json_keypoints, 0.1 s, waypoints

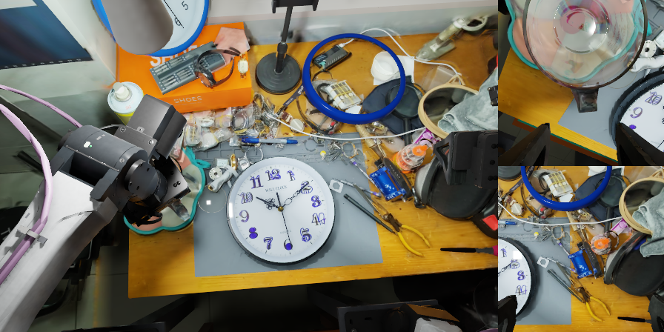R 277 -331 311, 48 0 -88, -1 -100 -1, 90. L 268 140 179, 4 0 -100, 51 -86 2, 45. Camera 146 -1 760, 27 -2 -96, -8 -100 0
{"right": {"points": [219.5, -331.8, 416.1, 278.0, -276.5, 311.5, 276.9, -386.1, 310.4]}, "left": {"points": [262.7, 139.6, 298.7, 284.3, 112.2, 179.4, 251.1, 168.2, 178.3]}}

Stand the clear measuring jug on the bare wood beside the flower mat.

{"left": {"points": [261.2, 132.1, 281.6, 278.9, 105.8, 161.4, 242.6, 159.5, 161.8]}}
